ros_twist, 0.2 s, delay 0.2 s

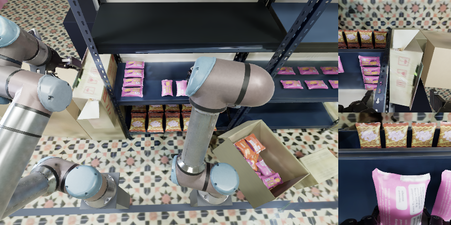R 611 -259 611, 49 0 -87, 0 100 0, 63. L 374 336 993, 50 1 -87, -3 100 -1, 88. Camera -147 -35 1507, 53 -3 -85, -3 -100 2

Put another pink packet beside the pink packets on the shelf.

right_twist: {linear: {x: 0.005, y: 0.000, z: -0.016}, angular: {x: 0.00, y: 0.00, z: 0.00}}
right_gripper: {position: 0.063}
left_twist: {linear: {x: 0.000, y: 0.000, z: 0.000}, angular: {x: 0.00, y: 0.00, z: 0.00}}
left_gripper: {position: 0.088}
